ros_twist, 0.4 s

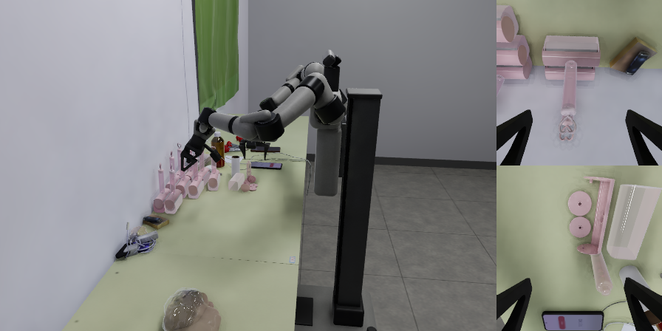R 306 -182 138, -1 -1 -100, 100 -2 -1, 89. L 535 133 202, 45 1 -89, -5 100 -1, 89. Camera 28 1791 825, 14 -93 -34, -99 -15 0

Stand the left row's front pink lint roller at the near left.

right_twist: {linear: {x: 0.000, y: 0.000, z: 0.000}, angular: {x: 0.00, y: 0.00, z: 0.00}}
right_gripper: {position: 0.089}
left_twist: {linear: {x: 0.011, y: -0.011, z: 0.003}, angular: {x: 0.02, y: -0.04, z: -0.04}}
left_gripper: {position: 0.089}
